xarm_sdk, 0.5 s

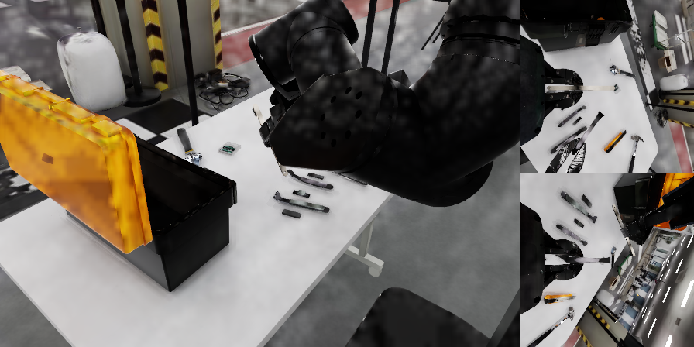R 317 -50 107, 89 18 -41, 36 -84 41, 15. L 373 104 152, 54 -19 -82, -42 -91 -6, 12. Camera -36 663 544, 51 -65 -57, -79 -62 0
right.set_servo_cartesian([316.6, -49.9, 107.2, 135.1, -54.4, 62.3])
right.set_gripper_position(119)
left.set_servo_cartesian([373.5, 104.2, 151.6, -175.6, -34.8, -27.1])
left.set_gripper_position(97)

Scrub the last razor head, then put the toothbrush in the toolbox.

right.set_servo_cartesian([316.6, -50.0, 107.0, 135.2, -54.3, 62.2])
right.set_gripper_position(0)
left.set_servo_cartesian([446.9, 132.1, 198.2, -171.9, -42.7, -27.3])
left.set_gripper_position(72)
